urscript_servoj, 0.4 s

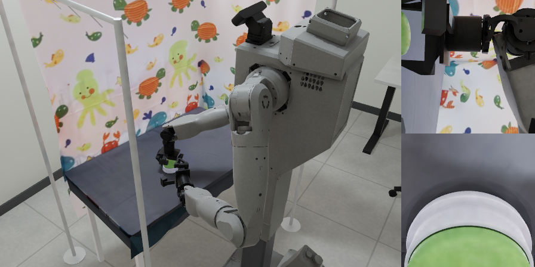R joints -34 -14 60 59 46 -18 70, 570 -25 24, -1 0 -100, 94 35 -1, 89. L joints -20 25 -22 -94 97 16 25, 417 79 150, 75 -66 0, 0 0 100, 90. Torso joints -135. Base. Camera -482 1164 1309, 48 -67 -56, -81 -58 0
servoj([-0.5951, -0.2441, 1.0429, 1.0272, 0.8073, -0.3076, 1.2298]) # right
rq_move(2) # right
servoj([-0.3538, 0.4400, -0.3873, -1.6472, 1.7009, 0.2823, 0.4394]) # left
rq_move(0) # left
set_torso([-0.135])
set_base([0.000, 0.000, 0.0000])

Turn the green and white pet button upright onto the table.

servoj([-0.5947, -0.2821, 1.0433, 1.1479, 0.8073, -0.3473, 1.3222]) # right
rq_move(0) # right
set_base([0.000, 0.000, 0.0007])
